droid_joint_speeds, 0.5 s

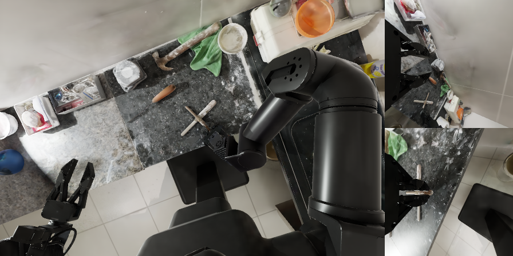R joints -81 -26 158 -126 73 28 57, 193 -110 23, 31 15 -94, -44 90 0, 10. L joints 50 126 -49 -124 25 -72 59, 243 297 290, 75 -48 -45, -53 -85 1, 43. Camera 286 -99 880, -9 6 -99, -34 -94 -3

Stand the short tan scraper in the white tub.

[0.02, -0.02, -0.02, 0.01, 0.01, -0.03, 0.00, 1.00, 0.00, 0.00, 0.00, 0.00, 0.00, 0.00, 0.00, 0.58]
